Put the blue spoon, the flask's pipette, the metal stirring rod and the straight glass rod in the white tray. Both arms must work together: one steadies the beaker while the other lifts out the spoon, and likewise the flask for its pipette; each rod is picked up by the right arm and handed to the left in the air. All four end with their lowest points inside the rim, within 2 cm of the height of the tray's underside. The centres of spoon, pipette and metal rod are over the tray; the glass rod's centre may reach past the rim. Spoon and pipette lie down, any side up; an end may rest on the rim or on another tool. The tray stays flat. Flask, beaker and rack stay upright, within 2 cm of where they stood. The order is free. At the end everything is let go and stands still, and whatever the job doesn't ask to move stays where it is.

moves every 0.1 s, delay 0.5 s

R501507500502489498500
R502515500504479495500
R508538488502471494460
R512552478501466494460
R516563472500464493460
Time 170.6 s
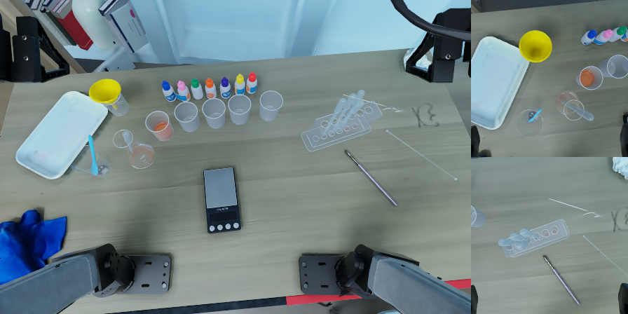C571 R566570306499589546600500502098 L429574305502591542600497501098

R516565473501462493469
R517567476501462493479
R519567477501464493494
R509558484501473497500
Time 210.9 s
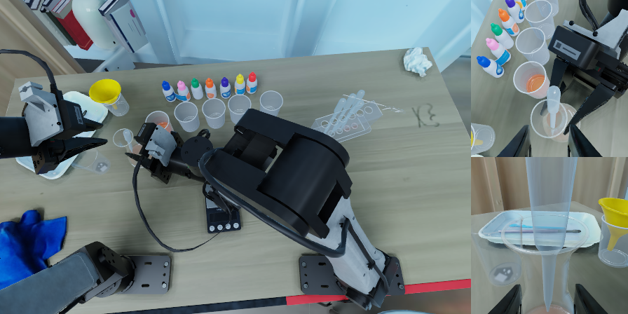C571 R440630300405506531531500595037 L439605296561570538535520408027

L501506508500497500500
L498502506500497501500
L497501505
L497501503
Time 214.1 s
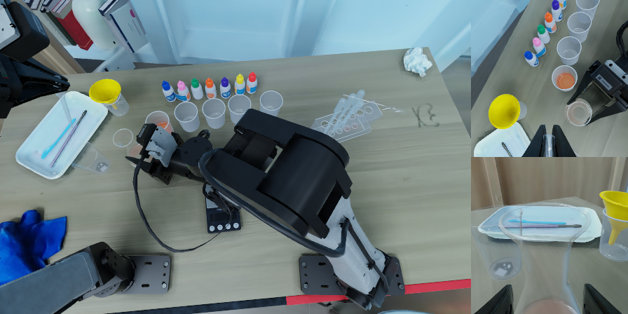C571 R441631300405509531531501595049 L434580305539581543556516419006

R535465491502499499500 L444564515466473519500
R528449492505499501500 L443558516463475518500
R513449496507498504500 L449548523470480515500
R503461499507498505500 L457542527476485512500
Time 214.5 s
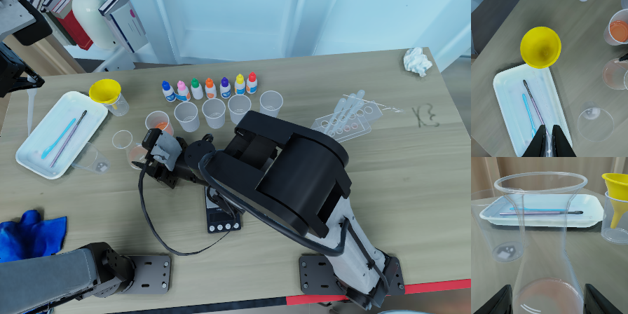C571 R444636297406514530531502595050 L416591312506595531576516437006

R500480502505498503500 L473526516485491508500
R500489502503498502500 L485512506491495505500
R500487502504498503500 L494500494493498503500
R500485502505498503500 L496496494495499502500
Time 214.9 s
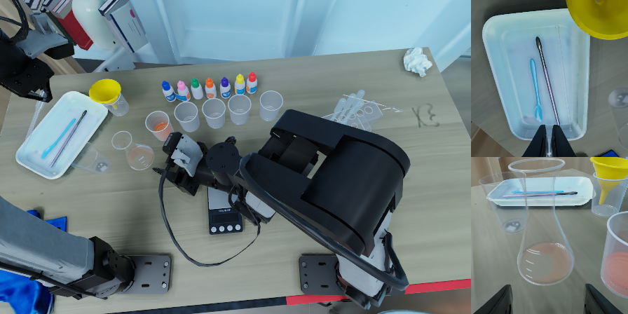C571 R456631294407521531532504595050 L400614319488599495588508453006

R499485502504499503500 L496499495496499502500
R499485501504499503500 L497503495495500501500
R498487501503500503500 L497503495496500501500
R499492501502500502500 L498503495496500501500
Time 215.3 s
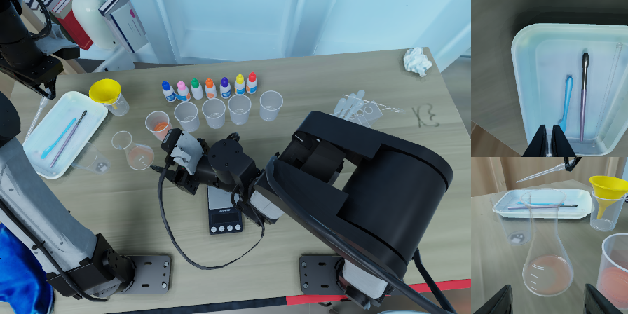C571 R456628293407520530532503595050 L392624327483597480592508461006

R499496501 L498503496496500501500
R499497501 L499502498
R499496501 L499501499
R499496501
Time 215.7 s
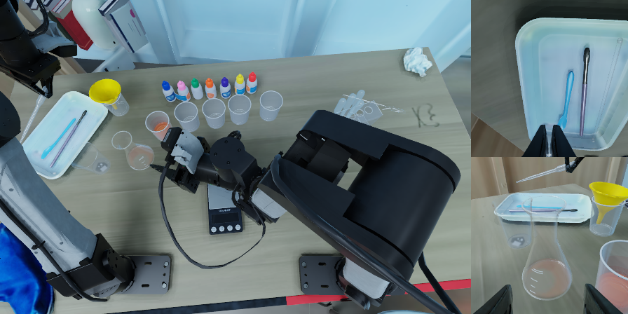C571 R457626294406518530530501595050 L392623327482596480592509461006

R499496501
R499497501
R499498501
hold
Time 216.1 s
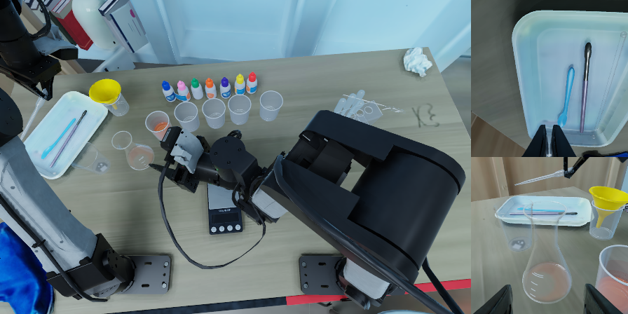C571 R456625294406517530530500595050 L391624326481595476592508461006

hold
hold
hold
L499507501498500503500
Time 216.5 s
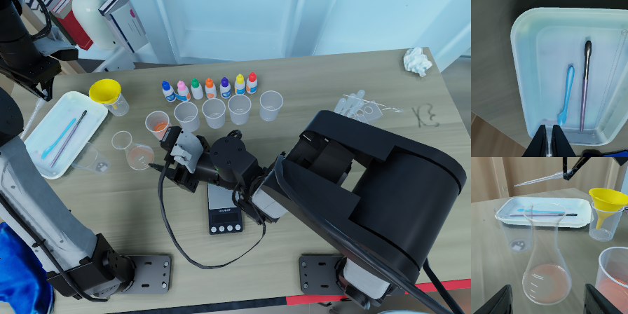C571 R456624294406517530530500595050 L391624325481595476592508461006

L497514501495499507500
L497531503492500507500
L499547506491500505500
L500545504493501503500
L499536501495500502500
L500522498
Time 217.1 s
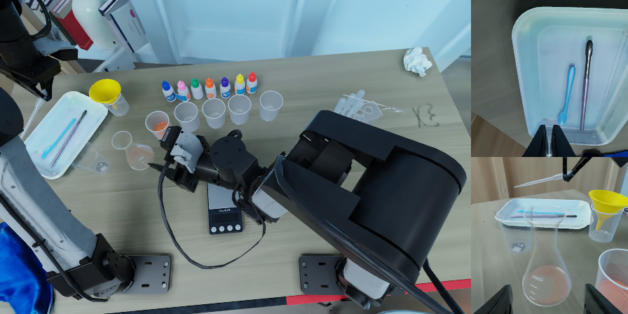C571 R456624294406516530530500595050 L391624325480595475592509461006

L500516498
L501513497
L501509498
L501506500
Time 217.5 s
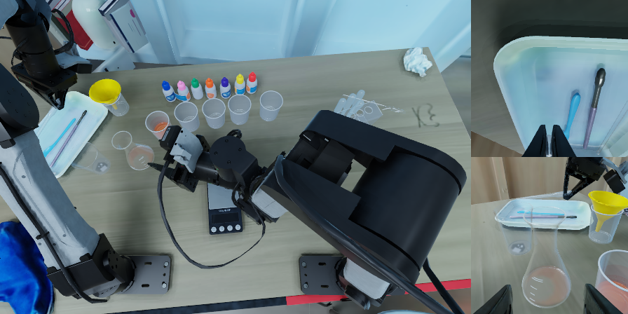C571 R456624294406516530530500595050 L391635326477591466591508460006

L501505499
L502503498499501498519
L502500497500501496519
L504484503510503489512
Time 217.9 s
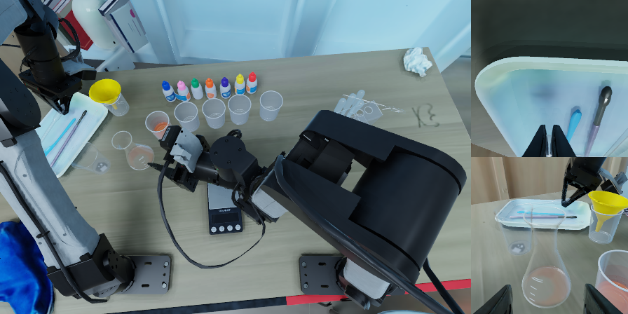C571 R456624294406516530530500595050 L391639325476591465591509461006

L507470509520506481500
L505450503529506476500
L499432498536504474500
L494437493531503480500
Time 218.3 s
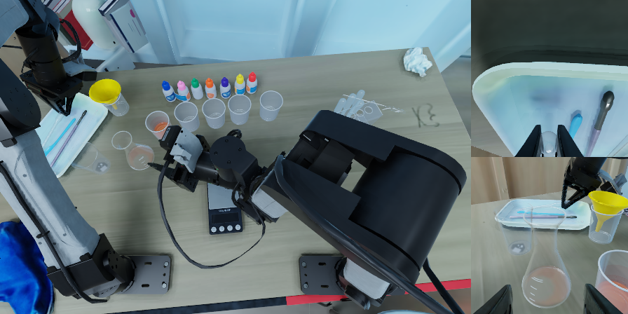C571 R456624294406516530530500595050 L391639325476591465591509461017

L494451494525502486500
L501476500515504491500
L507492504509505493500
L508496506506504495500
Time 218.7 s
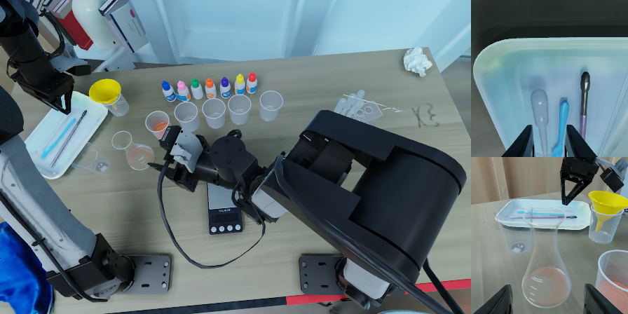C571 R456624294406516530530500595050 L392633324490597479591501460023

L505495506506503497500
L504494505505503498500
L503494505505503498500
L503494504504502499500
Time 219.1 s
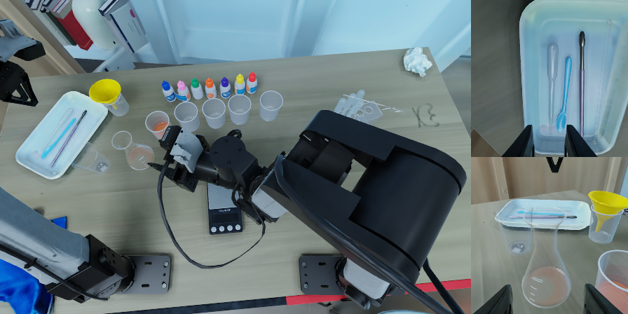C571 R456624294406516530530500595050 L388619320501600500592499462023

L502494503504501499500
L501494502
L500496501
hold
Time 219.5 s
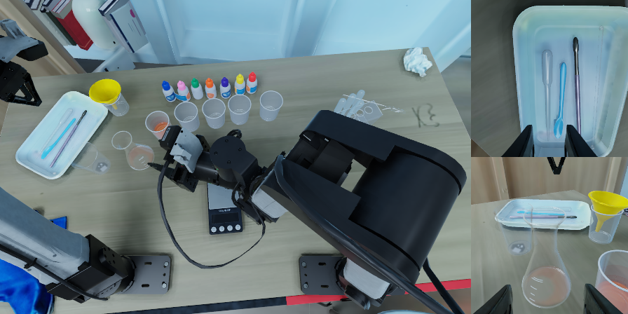C571 R456624294406516530530500595050 L389619321503600502592498460023

hold
hold
hold
hold
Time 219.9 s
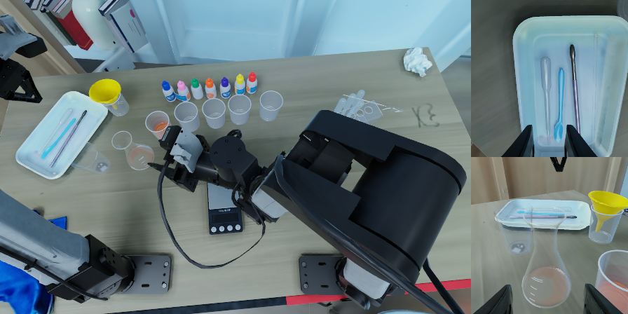C571 R456624294406516530530500595050 L390618322505600505591498458023

hold
hold
hold
hold
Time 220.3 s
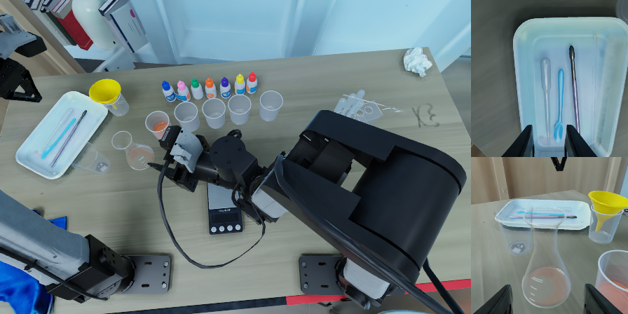C571 R456624294406516530530500595050 L390618322505600506591498458023

hold
hold
hold
hold
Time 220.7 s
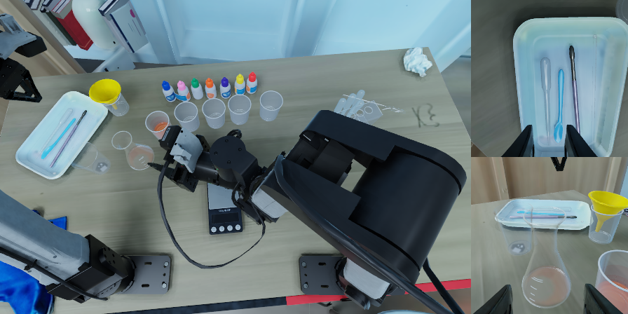C571 R456624294406516530530500595050 L390618322505600506591498458023

done
